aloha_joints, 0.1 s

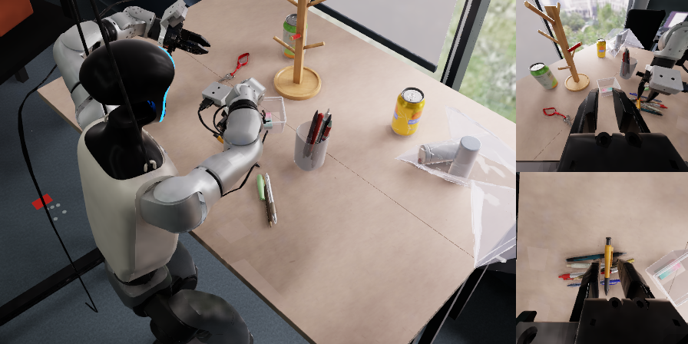R joints -100 -2 78 49 32 31 66, 277 124 70, -15 37 -92, 94 35 -1, 24. L joints -50 100 -58 22 -89 -5 -58, 320 274 202, 68 -66 -32, -70 -72 0, 19. Camera -222 -687 1069, 37 52 -77, 81 -58 0
[-0.876, 1.745, -1.021, 0.377, -1.560, -0.079, -1.016, 0.24, -1.751, -0.026, 1.368, 0.848, 0.555, 0.549, 1.150, 0.29]

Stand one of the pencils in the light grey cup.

[-0.876, 1.745, -1.021, 0.377, -1.560, -0.079, -1.016, 0.23, -1.713, 0.060, 1.386, 0.961, 0.531, 0.507, 1.122, 0.31]
